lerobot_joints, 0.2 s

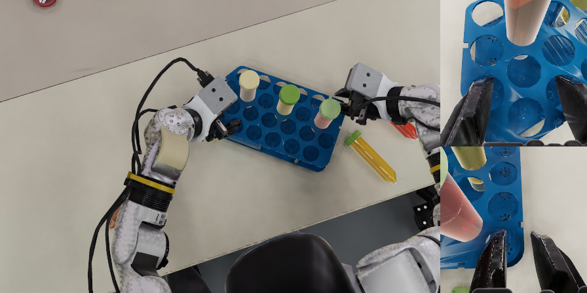R joints -13 -58 -2 13 21 19 63, 295 -259 47, 48 55 -68, 74 -67 -1, 22. L joints -63 14 -38 28 -11 46 -47, 351 -62 46, 19 -67 -72, -96 -28 1, 55. Camera 86 55 963, 22 -9 -97, -37 -93 0
{"right_j1.pos": -12.7, "right_j2.pos": -57.7, "right_j3.pos": -2.0, "right_j4.pos": 13.4, "right_j5.pos": 20.6, "right_j6.pos": 19.0, "right_j7.pos": 62.7, "right_grip.pos": 27, "left_j1.pos": -63.4, "left_j2.pos": 14.1, "left_j3.pos": -38.3, "left_j4.pos": 27.6, "left_j5.pos": -11.1, "left_j6.pos": 45.7, "left_j7.pos": -46.6, "left_grip.pos": 67}

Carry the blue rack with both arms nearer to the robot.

{"right_j1.pos": -12.7, "right_j2.pos": -57.7, "right_j3.pos": -2.0, "right_j4.pos": 13.3, "right_j5.pos": 20.6, "right_j6.pos": 19.0, "right_j7.pos": 62.7, "right_grip.pos": 21, "left_j1.pos": -63.5, "left_j2.pos": 14.0, "left_j3.pos": -38.3, "left_j4.pos": 27.7, "left_j5.pos": -11.1, "left_j6.pos": 45.7, "left_j7.pos": -46.7, "left_grip.pos": 62}
